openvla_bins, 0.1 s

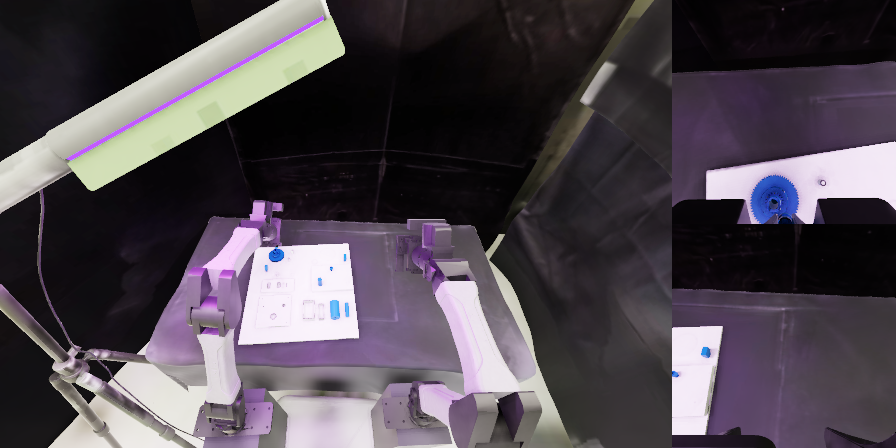R 224 117 786, -2 -11 99, 100 0 2, 74. L -227 76 989, 5 6 100, 100 6 -5, 10. Camera 882, 1 -68 -74

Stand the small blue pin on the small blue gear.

128 128 128 128 128 128 254 128 129 130 128 128 128 13
